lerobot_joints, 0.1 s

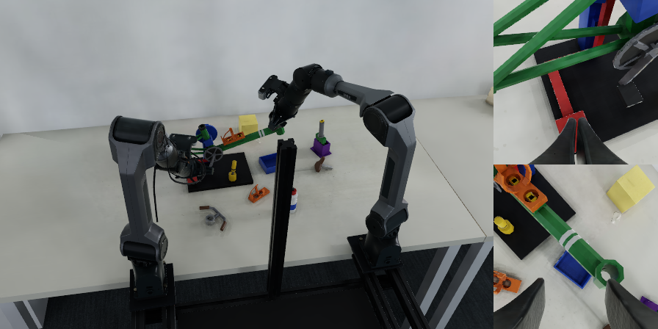R joints 27 96 -80 4 51 -25, 372 -93 216, 39 24 -89, 74 -66 15, 45. L joints -21 94 -32 1 -10 -2, 340 172 84, 63 -22 -74, -34 -94 0, 0. Camera -688 184 1000, 74 -13 -66, -16 -99 2
{"right_j1.pos": 27.1, "right_j2.pos": 96.5, "right_j3.pos": -80.4, "right_j4.pos": 4.3, "right_j5.pos": 50.9, "right_j6.pos": -25.2, "right_grip.pos": 45, "left_j1.pos": -21.5, "left_j2.pos": 93.9, "left_j3.pos": -32.1, "left_j4.pos": 1.5, "left_j5.pos": -9.9, "left_j6.pos": -1.6, "left_grip.pos": 0}

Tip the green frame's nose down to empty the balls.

{"right_j1.pos": 26.1, "right_j2.pos": 99.0, "right_j3.pos": -85.1, "right_j4.pos": 1.9, "right_j5.pos": 56.0, "right_j6.pos": -24.9, "right_grip.pos": 44, "left_j1.pos": -21.5, "left_j2.pos": 93.9, "left_j3.pos": -32.1, "left_j4.pos": 1.5, "left_j5.pos": -9.9, "left_j6.pos": -1.6, "left_grip.pos": 0}
